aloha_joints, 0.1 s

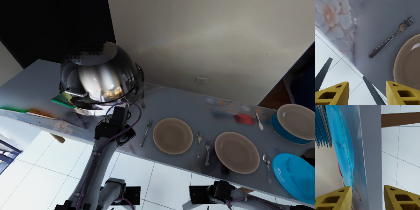R joints -122 147 110 -75 -61 -24, -90 -658 17, 84 -30 -44, -41 17 -90, 30. L joints -9 60 61 -67 0 -46, 225 193 191, 40 -6 -91, 53 -80 29, 36. Camera -115 68 850, 63 -3 -77, -2 -100 3
[-0.162, 1.042, 1.061, -1.167, -0.005, -0.795, 0.38, -2.123, 2.568, 1.912, -1.312, -1.071, -0.416, 0.32]

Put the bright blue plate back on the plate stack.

[-0.162, 1.042, 1.061, -1.167, -0.005, -0.795, 0.39, -2.114, 2.564, 1.929, -1.350, -1.132, -0.437, 0.31]
